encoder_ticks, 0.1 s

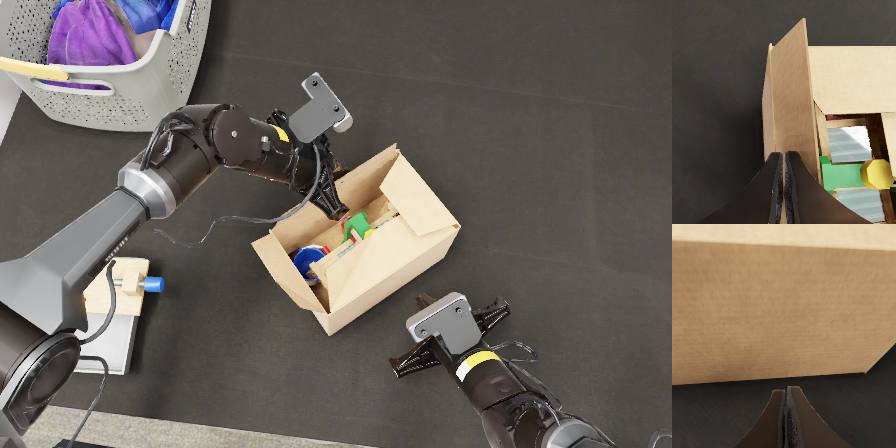R joints 41 96 -21 12 -33 -13, 287 -108 72, 68 41 -61, 58 -81 9, 0. L joints -22 113 -90 -32 46 44, 419 24 175, 27 -54 -80, -80 -59 13, 0. Camera 85 -12 854, 36 4 -93, 12 -99 0
2510,3137,1815,2186,1677,1895,0,1792,3331,1021,1685,2574,2549,0

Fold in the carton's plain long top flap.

2556,3205,1829,2110,1546,1969,0,1730,3325,989,1823,2576,2399,0
